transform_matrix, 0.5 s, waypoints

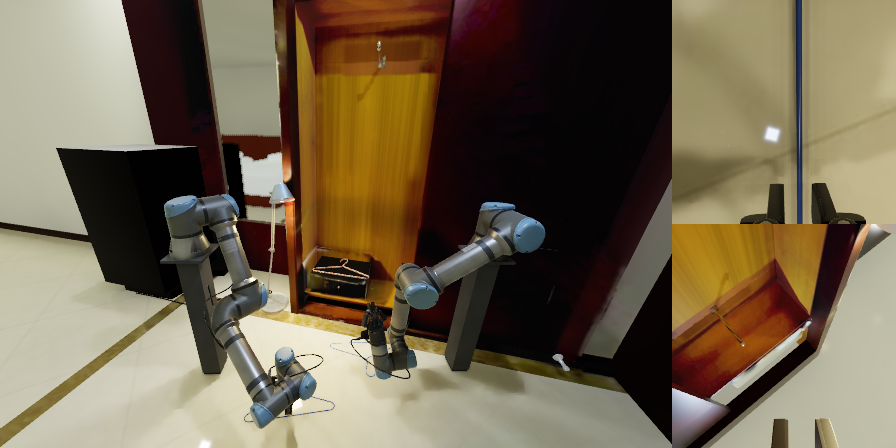R -19 -146 413, 43 20 88, -41 91 0, 17. L -246 215 48, 0 0 -100, 99 12 0, 18. Camera -946 57 1168, 93 -3 -35, -3 -100 2
right matrix: 0.802 -0.410 0.435 -0.019 0.360 0.912 0.195 -0.146 -0.476 0.000 0.879 0.413; gripper: 0.017
left matrix: -0.116 0.993 -0.001 -0.246 0.993 0.116 -0.004 0.215 -0.003 -0.001 -1.000 0.048; gripper: 0.018

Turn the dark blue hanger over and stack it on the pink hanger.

right matrix: 0.803 -0.408 0.434 -0.019 0.362 0.913 0.188 -0.146 -0.473 0.006 0.881 0.412
left matrix: -0.117 0.993 -0.003 -0.243 0.993 0.117 -0.006 0.214 -0.006 -0.004 -1.000 0.018
